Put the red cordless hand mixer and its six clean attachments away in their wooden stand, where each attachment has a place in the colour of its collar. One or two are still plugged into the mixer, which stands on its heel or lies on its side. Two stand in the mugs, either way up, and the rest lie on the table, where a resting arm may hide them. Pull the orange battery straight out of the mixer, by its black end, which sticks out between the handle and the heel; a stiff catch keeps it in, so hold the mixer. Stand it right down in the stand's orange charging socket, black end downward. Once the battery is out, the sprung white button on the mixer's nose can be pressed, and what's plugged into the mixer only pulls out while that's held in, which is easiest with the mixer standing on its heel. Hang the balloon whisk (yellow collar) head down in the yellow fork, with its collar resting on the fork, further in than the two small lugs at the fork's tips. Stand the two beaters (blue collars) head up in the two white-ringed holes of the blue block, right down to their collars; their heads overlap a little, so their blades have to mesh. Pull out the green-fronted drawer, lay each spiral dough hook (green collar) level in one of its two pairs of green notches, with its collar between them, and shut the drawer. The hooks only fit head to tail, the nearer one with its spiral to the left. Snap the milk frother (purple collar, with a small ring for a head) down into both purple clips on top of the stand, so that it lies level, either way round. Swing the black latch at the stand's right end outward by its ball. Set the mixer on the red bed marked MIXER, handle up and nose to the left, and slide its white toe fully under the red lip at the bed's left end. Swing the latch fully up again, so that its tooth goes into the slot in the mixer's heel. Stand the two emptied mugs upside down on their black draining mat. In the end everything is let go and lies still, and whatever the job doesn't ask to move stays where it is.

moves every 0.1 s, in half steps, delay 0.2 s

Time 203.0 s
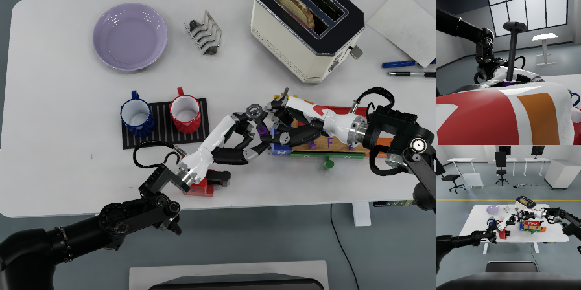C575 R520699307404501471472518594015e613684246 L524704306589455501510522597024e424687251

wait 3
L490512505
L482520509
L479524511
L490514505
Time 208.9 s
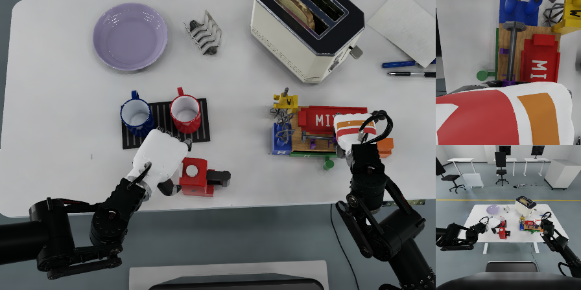C575 R568748318479597510498489599014e595709230 L482729297550586496525490596073e409654251

hold
hold
Le506488506
Le509476512
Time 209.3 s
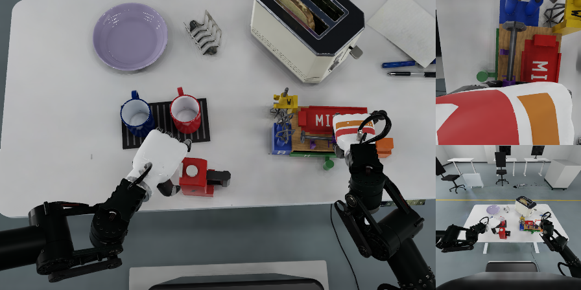C575 R568748318479597510498489599014e595709230 L482729297550587496525490596073e406659248

Le509474514
Le509474514
Le509474514
Le511472517
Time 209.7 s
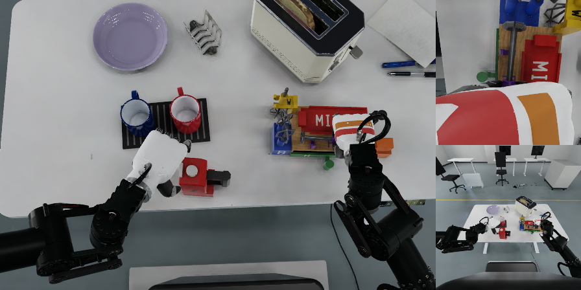C575 R568748318479597510498489599014e595709230 L482729297550586497524490596073e406661248

Le511470517
Le511468519
Le513468519
Le513466519
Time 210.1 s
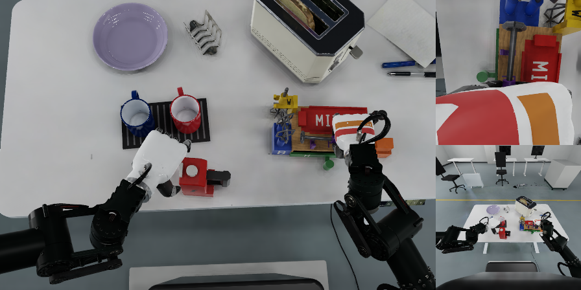C575 R568748318479597510498489599014e595709230 L482729297550587497524490596073e405662247

R502506500 Le496518492
R502512498 Le495520490
R502514496
R502516498
R502516498
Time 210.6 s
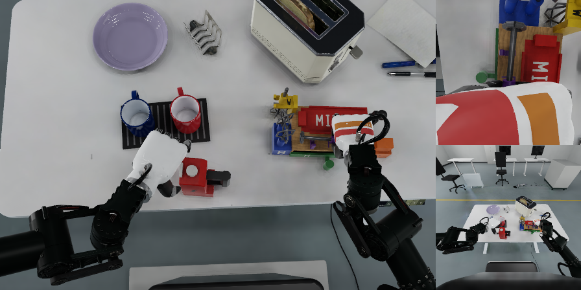C575 R568749318479597510498489599014e595709230 L482729297550587497524490597073e405664246

R504514496
R504508498
R502504498
hold
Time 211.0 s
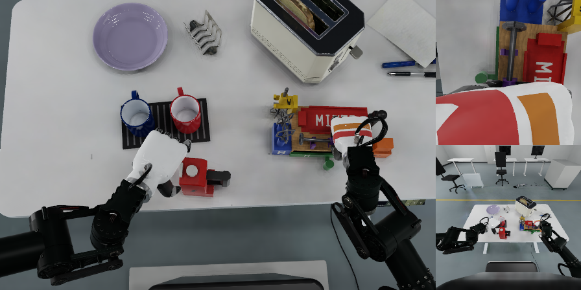C575 R568752318479597510498489599014e595709230 L482729297550587497524490597073e405664246

hold
hold
hold
hold
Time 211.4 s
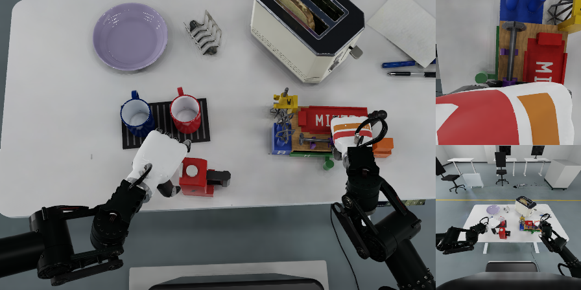C575 R568752318479597510498489599014e595709229 L482729297550587497524490597073e405665245

R502508498
R502514498
R502514498
R502514500
R500514502
R500512500
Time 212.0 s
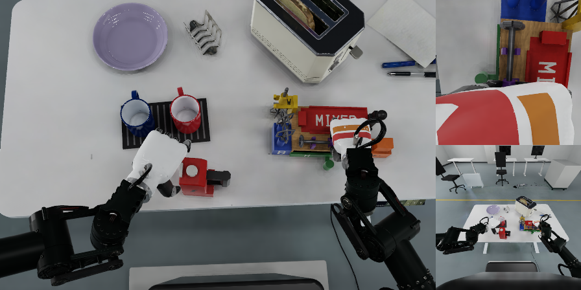C575 R568754318479597510498489599014e595709229 L482729297550587497524490597073e405665245

R500508498
R500504498
hold
hold
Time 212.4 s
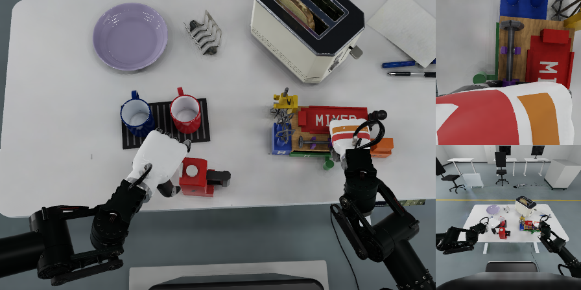C575 R568756318479597510498489599012e595709229 L482729297550587497524490597073e405665245

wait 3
R500502498500500500518
R500502498500500500518
R500502498500500500511
R498498502500500500505
hold
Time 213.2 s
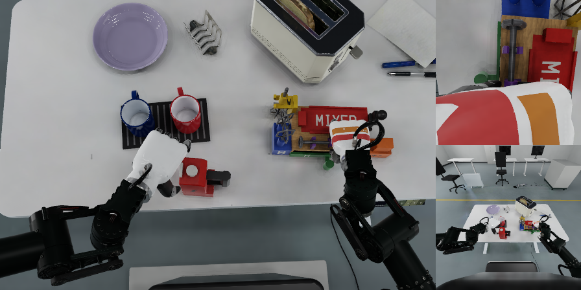C575 R568756318479597510498489599020e595709229 L482729297550587497524490597073e405665245

R498498504
hold
hold
hold
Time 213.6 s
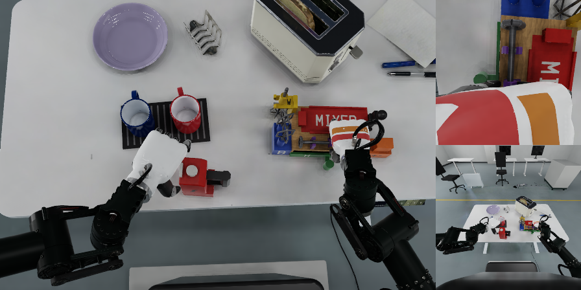C575 R568756318479597510498489599020e596709229 L482729297550587497524490597073e405665245

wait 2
R506480500502500500509
R512462501502500500509
R524448507500496494506
R529442514501490490500
R529444526503486482512
R524454531501482476512
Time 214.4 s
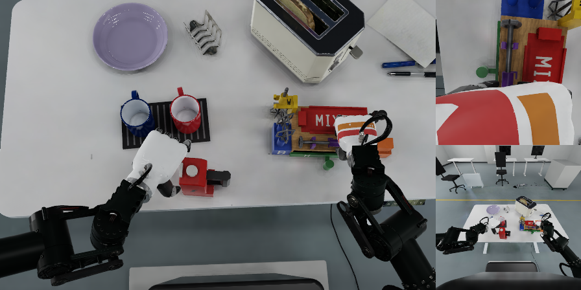C575 R571747319482598509494489599025e598707232 L482729297550587497524490597073e405665245

R528462533501480472507
R540468534502482470500
R549480529500486470500e542442538
R549486527499490474500e538442532
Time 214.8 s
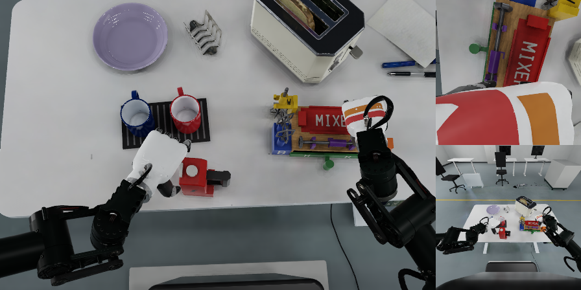C575 R577739325499600509479491597033e604699239 L482729297550587497524490597073e405665245

R543488522499494480500
R533494514499496484500
R532498510501498486500
R528500507499498490500e517470511
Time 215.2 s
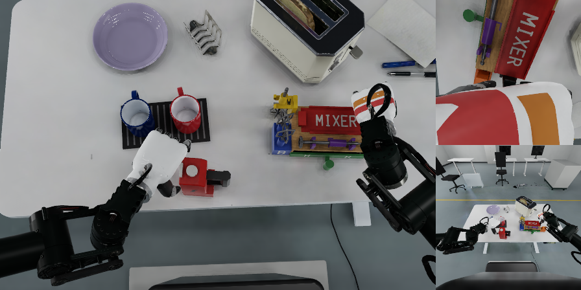C575 R585737330514599508472496596033e610691244 L482729297550587497524490597073e405665245

R522498507498498492500e517468513
R524494509501498490500
R518498505500498494500
R516500505500500494500
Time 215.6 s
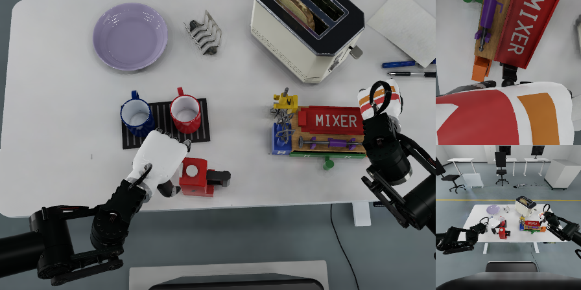C575 R589737331520598508471498596033e612687246 L482729297550587497524490597073e405665245

R516500505500500494500
R512500505500498494500e508480508
R510498503e508482506
R508494502
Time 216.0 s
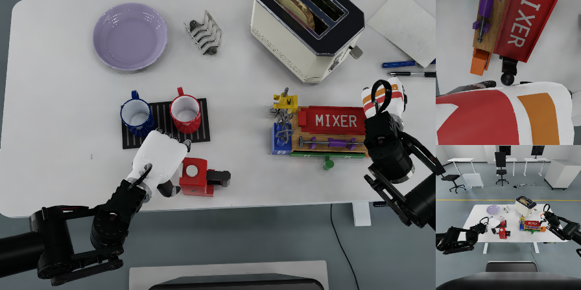C575 R592738332523597508470499595033e612685246 L482729297550587497524490597073e405665245

hold
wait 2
R506514500
R510524503
R508530498
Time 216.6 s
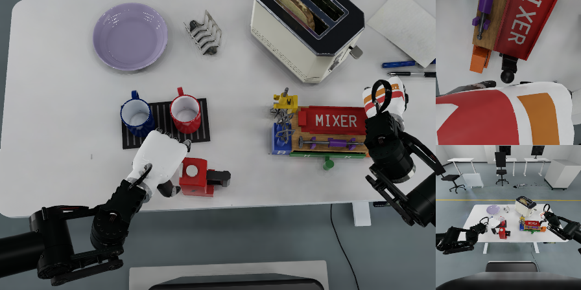C575 R593737332524597509470499595033e613683247 L482729297550587497524490597073e405665245

R504524498
R502516498
R502514498
R502516500
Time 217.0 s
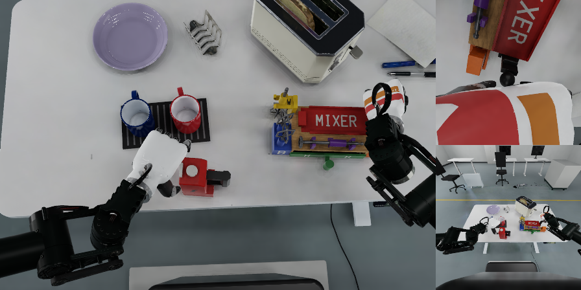C575 R594742333524597509470499595033e613684246 L482729297550587497524490597073e405665245

R504518500e500494506
R504516500e500492506
R506510502
R504506500500502500495
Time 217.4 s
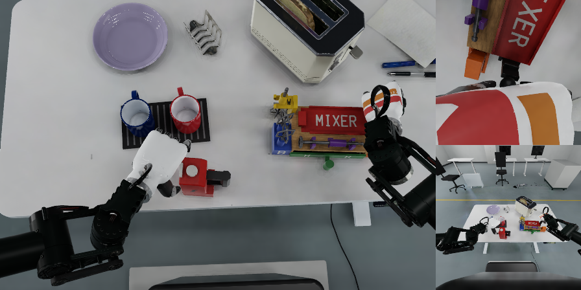C575 R594745333524597509470499595033e612684247 L482729297550587497524490597073e405665245

R500502498498500500495
R500502498498500500495
R500502500500500500495
R500502500500500500495
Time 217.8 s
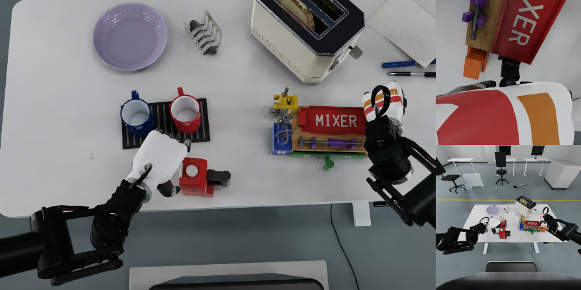C575 R595746333524597508470500595032e612684247 L482729297550587497524490597073e405665245

R500502500500500500495
R500502498500500500495
R500502500500500500495
R498500500500500500495
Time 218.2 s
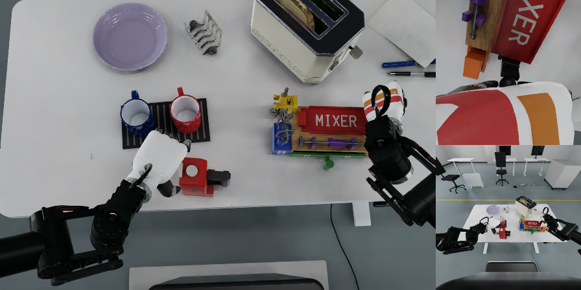C575 R595746333524597508470499595025e612684247 L482729297550587497524490597073e405665245

R500500500500500500495
R500500500500500500495
R500500500500500500495
R500500500500500500507
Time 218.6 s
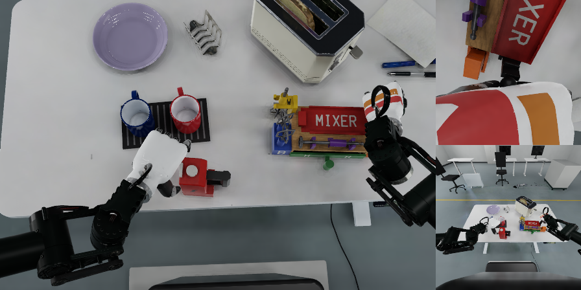C575 R595746333524597508470499595023e612684247 L482729297550587497524490597073e405665245

hold
hold
hold
R508502500501500518500
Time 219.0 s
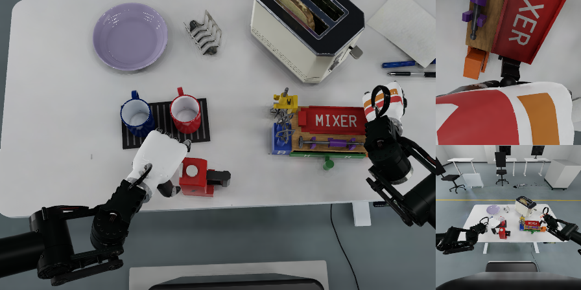C575 R595746333524597508470499595023e613684247 L482729297550587497524490597073e405665245

R518506499500500534500
R526510497500500538500
R528512495500500536500
R530516496500502536500
R530520496498502536500
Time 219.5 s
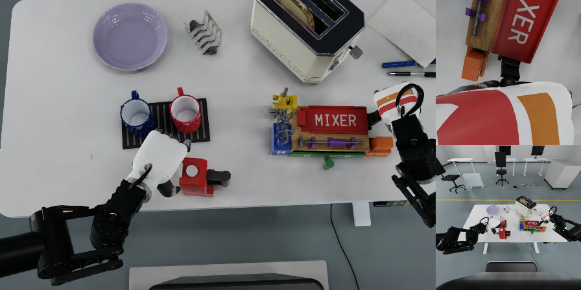C575 R598747333497599510470490595023e618681242 L482729297550587497524490597073e405665245

R528522493498502536500
R526524493498502538500
R522526493498502534500
R520526493499502526500
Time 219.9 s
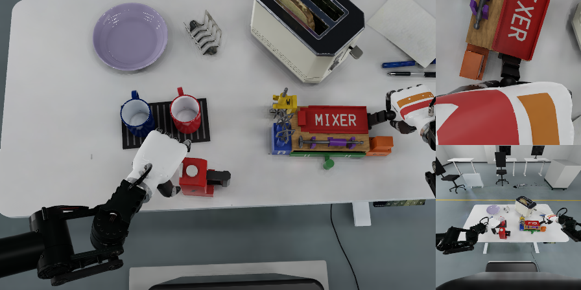C575 R602749334472595510474482595023e620681239 L482729297550587497524490597073e405665245

R516522493497502522500
R512522493497502522500
R512520495499500520500
R510520495499500520500
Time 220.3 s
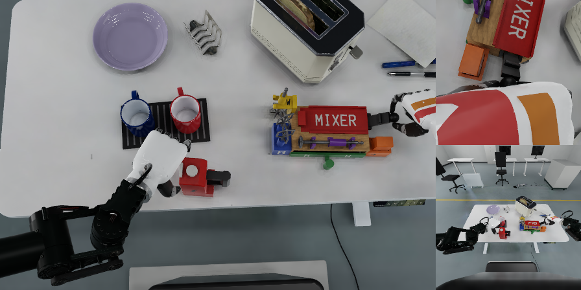C575 R605753333451587510479476595022e618684240 L482729297550587497524490597073e405665245

R508516496497502516500
R506512498498502506500
R504506498
hold
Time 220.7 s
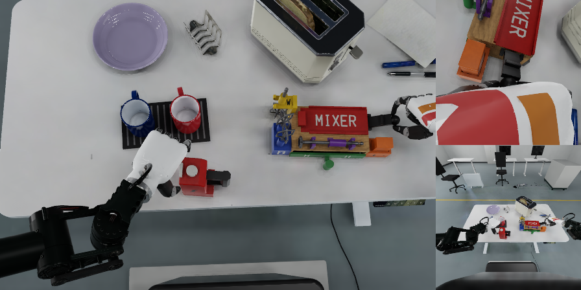C575 R606755333442581510481474595022e614686243 L482729297550587497524490597073e405665245

hold
hold
R502502498500500500519
R502502498500500500519
R500500500500500500510
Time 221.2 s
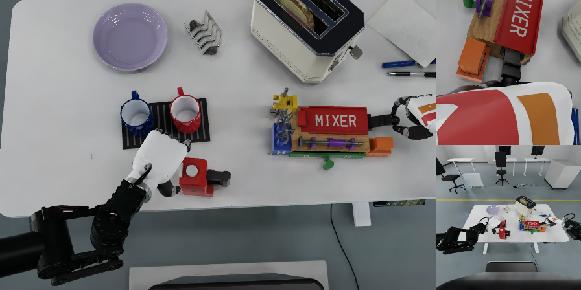C575 R606756333442581510481475595025e614686244 L482729297550587497524490597074e405665245

R498498502500500500505
hold
hold
hold
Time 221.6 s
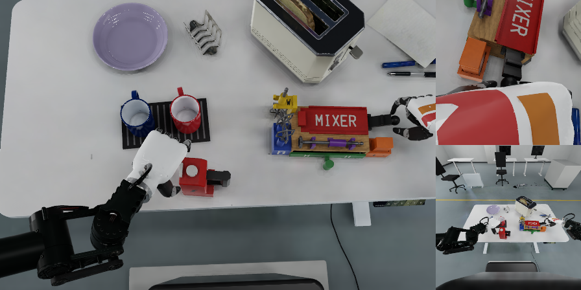C575 R606756333442581510481475595031e614686243 L482729297550587497524490597074e405665245

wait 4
L508518500
L512530501
L510528499
L508520500
L508518500
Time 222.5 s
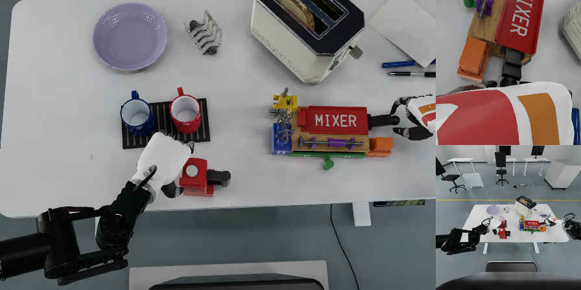C575 R606756333442581510481475595031e614686243 L484733297550587497524490596074e406670245

L506518500
L504514502
L504512502
L506512500e505526490
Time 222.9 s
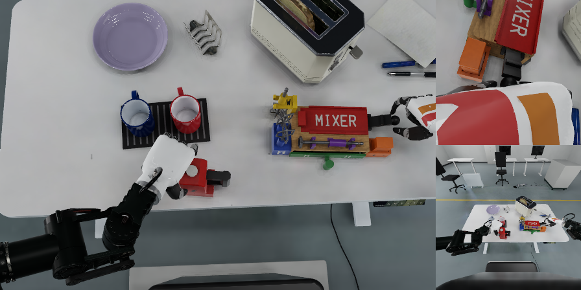C575 R606756333442581510481475595031e614686243 L485737297550587497524490597074e408674244

L506514498e505530486
L506512498
L502510496498500500467
L500510494498500500467
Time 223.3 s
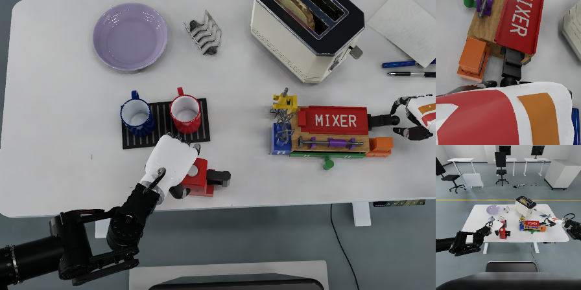C575 R606756333442581510481475595031e614686243 L487738298550587498524488596074e409678244

L500510494498500502485
L500510494498500502489
L498510494496502502489
L498510494496502502489
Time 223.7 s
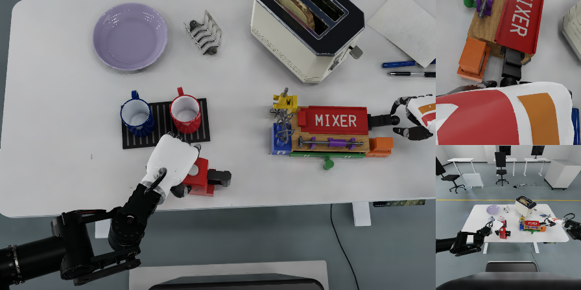C575 R606756333442581510481475595031e614686243 L487738298550587499523488596059e409678244

L498510492
L496510492
L496510492
L498510492
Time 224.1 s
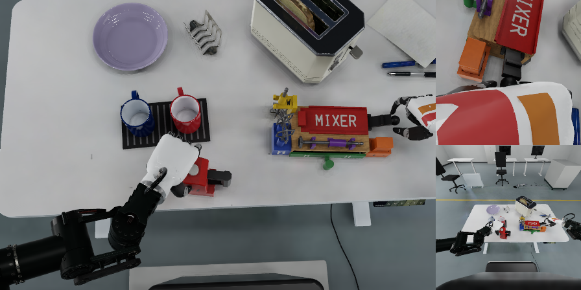C575 R606756333442581510481475595031e614686243 L487738298550587498524488596059e410679244

L498510492
L496510492
L496510492
L498510492
L498510492
L496510492
L498510492
L498510492
L496510492
R510484497 L514494501498500500490
R520468495 L532478508
R508462496500500502505 L555480513502502498490e541568490
R486462497498500504505 L569488522e558572497
R482472495 L552498511
R468472496498500504500 L549496515
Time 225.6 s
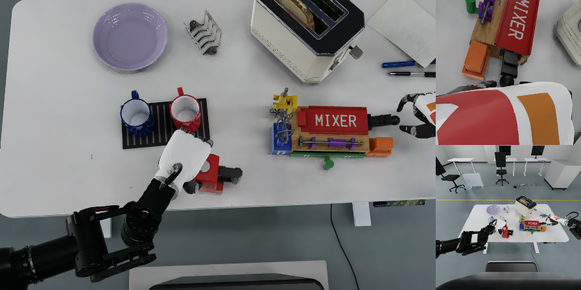C575 R607749332441580510482475595032e618683241 L495736300549587498525488596059e415686243

R450468495498500508500 L557498519500502498490
R460474496500498506500 L547496512
R460478494498498504500 L539494516
R446474493496498506500 L549496517e556532499
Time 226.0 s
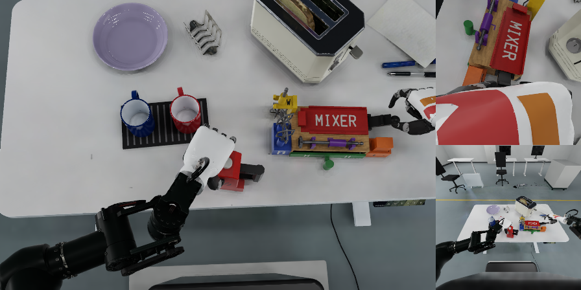C575 R600743332438578509483476595032e621681237 L506736302550586496526489596059e426694245

R450476495498498504500 L545494512e553536491
R452478494496498504500 L530504506
R444476491496496506500 L522508507
R452478494 L520506505
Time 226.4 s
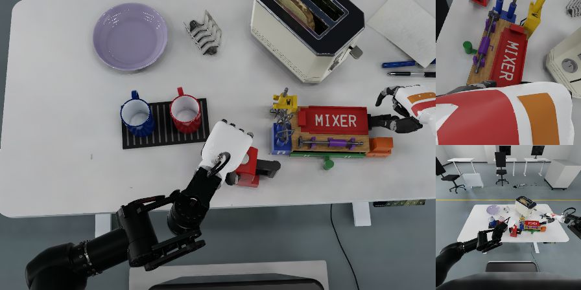C575 R590738331436576506483478596032e622680236 L514737304550587497526489596059e434699245

R460482494498498502500 L504500504502502498490e507512486
R464486492496498502500 L490496505e495514482
R466486494 L486496503498500494490
R470488496498498504500 L490494503
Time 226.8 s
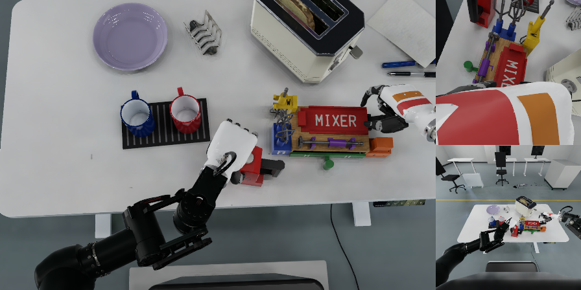C575 R580733329434575503481480596032e622680236 L515738305550586496527488596059e437701244

R478494497 L492494504
R484494499 L492494504502498496490
R484494497 L492494504
R484496497 L492494504500500496490
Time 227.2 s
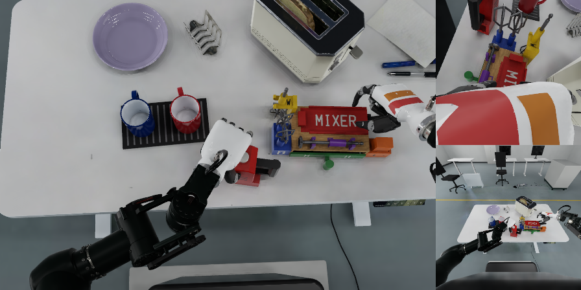C575 R576732329433574502481481596032e622681236 L514738305552585496527488596059e435701242

R484498497498498502500 L492494504
R484496497 L492492506
R486494499 L492492504502500496490e495506490
R490498499 L496494504e497506490
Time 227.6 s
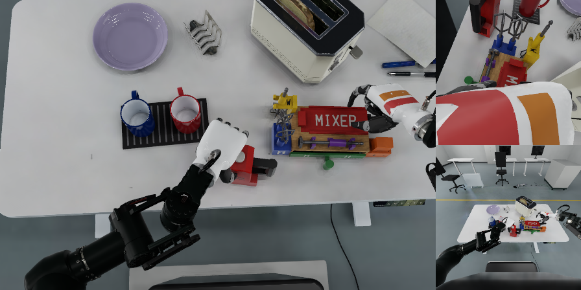C575 R573730328432574501480481596032e621681237 L511738305553584496526488596059e433701241

R494500500 L498496502
L500494504
L502494504
L502494502
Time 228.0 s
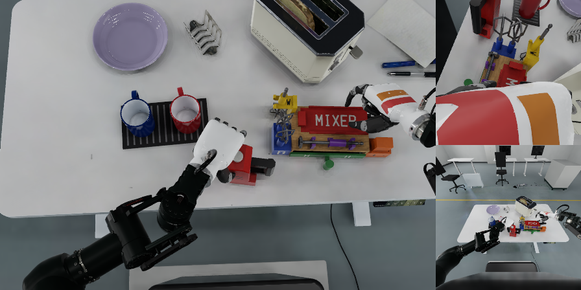C575 R572730328432573500480481596033e621681237 L511737305555584496526487596059e432702240

L502496502
L502496502
L500496502
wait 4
R486496497498498502500 L488502501500500498508
R470490494 L476506503
R454484492496496502500 L466508504498498496500
R446482489496494502500 L464506504496500494500
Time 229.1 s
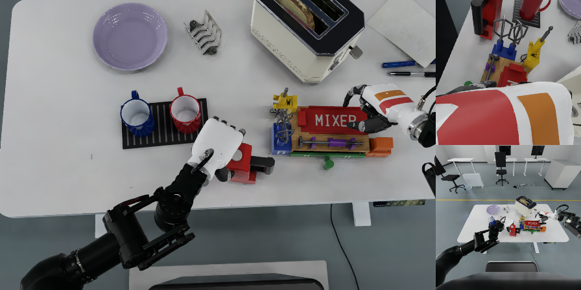C575 R569730327432573499480482596033e621682238 L509737306555583497526486596059e430701239

R442482489496494502500 L458506504498500492500
R441486487496494502500 L456508504499498490500
R441488487496492502500 L452516504497496488500
R441488487496492502500 L446520505497492488500
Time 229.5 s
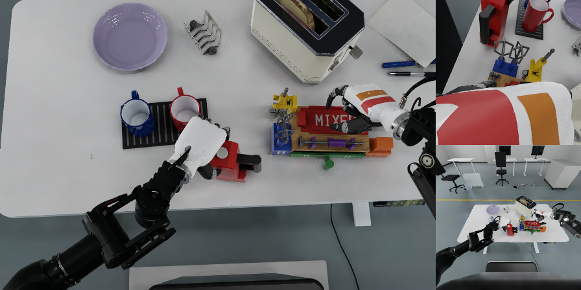C575 R558727325431572494477485596033e618683240 L501737307561579496525486596059e423700236

R441490487496492500500 L440530507497478488500
R441494485496492500500 L438540505497466488500
R441496485494490500500 L442552493495462490500
R441498485494490500500 L447562481493462490500
